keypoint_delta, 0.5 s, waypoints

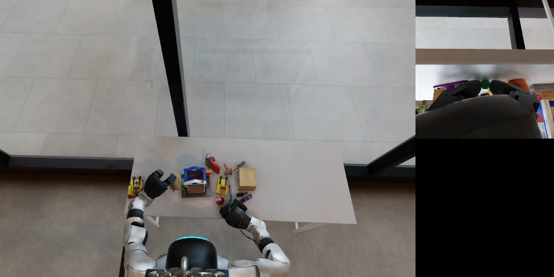R 123 1098 235, -4 64 77, -100 -3 -2, 12, tips -19 80 126, -19 98 122, -51 43 53. L -130 1014 325, 61 57 54, 59 -79 16, 11, tips 19 73 123, 13 85 122, 47 33 51. Camera 1110, 1 89 45, 100 -2 0

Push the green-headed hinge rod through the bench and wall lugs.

R499501500488500500512500500i500500500 L500500500494509498507491501t500500500i500501500
